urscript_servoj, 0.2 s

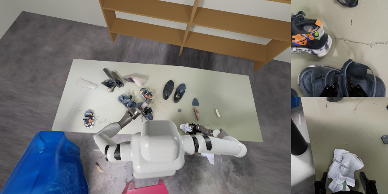R joints -24 65 -40 -60 27 -49 31, 149 -372 50, 33 69 -64, 90 -44 0, 69. L joints -24 30 68 -89 -39 41 5, 378 26 75, 34 -41 -85, -78 -63 0, 18. Camera -2 49 1435, 35 -2 -94, -9 -100 -2
servoj([-0.4139, 1.1261, -0.7017, -1.0473, 0.4770, -0.8630, 0.5337]) # right
rq_move(4) # right
servoj([-0.4174, 0.5313, 1.1892, -1.5523, -0.6722, 0.7196, 0.0878]) # left
rq_move(189) # left

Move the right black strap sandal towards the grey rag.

servoj([-0.4901, 1.2163, -0.6932, -1.0786, 0.5447, -0.9222, 0.5250]) # right
rq_move(0) # right
servoj([-0.4197, 0.5419, 1.1810, -1.5840, -0.6841, 0.7448, 0.0962]) # left
rq_move(255) # left
